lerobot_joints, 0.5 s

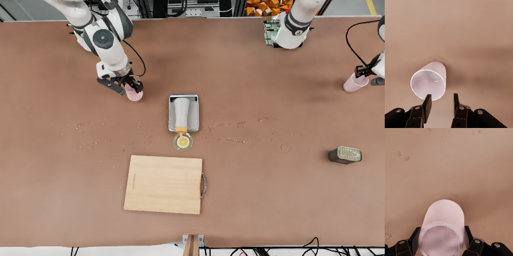R joints -3 0 39 -154 3 154 64, 328 -280 93, 0 0 -100, -48 -87 0, 64. L joints 60 -12 -30 -151 7 133 24, 306 760 156, -20 8 -98, 3 -100 -9, 35. Camera 853 25 1063, -32 -2 -95, 0 100 -2
{"right_j1.pos": -2.7, "right_j2.pos": -0.4, "right_j3.pos": 38.9, "right_j4.pos": -154.0, "right_j5.pos": 2.5, "right_j6.pos": 153.7, "right_j7.pos": 63.7, "right_grip.pos": 75, "left_j1.pos": 60.4, "left_j2.pos": -11.8, "left_j3.pos": -29.9, "left_j4.pos": -151.0, "left_j5.pos": 6.9, "left_j6.pos": 133.0, "left_j7.pos": 23.6, "left_grip.pos": 41}

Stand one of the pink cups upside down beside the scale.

{"right_j1.pos": -2.7, "right_j2.pos": 0.0, "right_j3.pos": 38.9, "right_j4.pos": -153.8, "right_j5.pos": 2.4, "right_j6.pos": 153.5, "right_j7.pos": 63.8, "right_grip.pos": 27, "left_j1.pos": 60.5, "left_j2.pos": -13.0, "left_j3.pos": -29.9, "left_j4.pos": -152.7, "left_j5.pos": 9.0, "left_j6.pos": 134.2, "left_j7.pos": 22.7, "left_grip.pos": 41}
